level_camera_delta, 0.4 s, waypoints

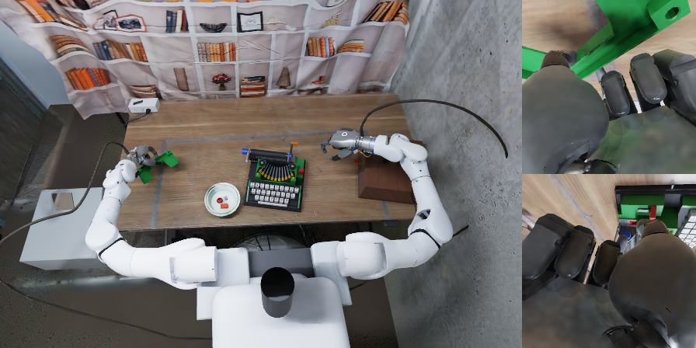R 266 1131 696, -25 97 4, 56 17 -81, 21, tips -46 -149 232, -45 -178 232, -14 -138 140, 5 -143 133, 20 -150 124. L -492 1246 742, 33 94 5, -60 17 79, 29, tips -65 149 220, -65 188 221, -32 150 130, -9 154 129, 2 168 111. Camera 1332, -1 88 47, 100 1 0

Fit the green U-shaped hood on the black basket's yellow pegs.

R500500500500500500502t500499500 L598412475469500461491t500499500m500500500l500500500
